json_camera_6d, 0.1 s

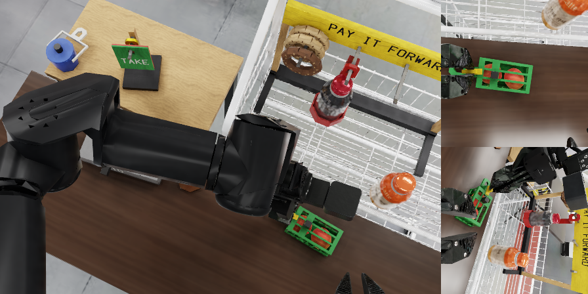R 232 226 814, 5 -68 73, 100 5 -2, 24. L 136 128 928, 24 37 90, -40 88 -26, 6. Camera 985, 0 -29 -96
{"right": {"position": [0.232, 0.226, 0.814], "rotation": [0.027, -0.728, -0.685, 0.998, 0.053, -0.017], "gripper": 0.024}, "left": {"position": [0.136, 0.128, 0.928], "rotation": [0.885, 0.295, -0.360, -0.398, 0.881, -0.256], "gripper": 0.006}}

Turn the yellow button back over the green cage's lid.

{"right": {"position": [0.232, 0.226, 0.814], "rotation": [0.027, -0.728, -0.685, 0.998, 0.053, -0.017], "gripper": 0.026}, "left": {"position": [0.134, 0.130, 0.928], "rotation": [0.886, 0.294, -0.359, -0.398, 0.878, -0.264], "gripper": 0.000}}
